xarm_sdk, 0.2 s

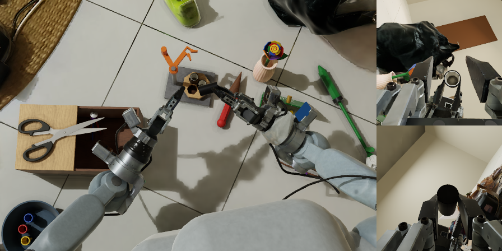R 383 -57 282, 58 74 34, 57 -6 -82, 24. L 394 22 277, 68 -71 18, -26 0 97, 38. Camera 115 53 1435, 16 -3 -99, -17 -99 0
right.set_servo_cartesian([383.0, -57.1, 282.2, -67.3, -27.1, -48.9])
right.set_gripper_position(198)
left.set_servo_cartesian([393.5, 22.2, 277.1, 79.2, -10.6, 45.8])
left.set_gripper_position(317)

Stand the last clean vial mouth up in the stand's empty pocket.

right.set_servo_cartesian([402.4, -44.5, 278.6, -66.1, -20.0, -52.9])
right.set_gripper_position(0)
left.set_servo_cartesian([395.6, 23.1, 276.7, 79.3, -10.7, 45.9])
left.set_gripper_position(322)
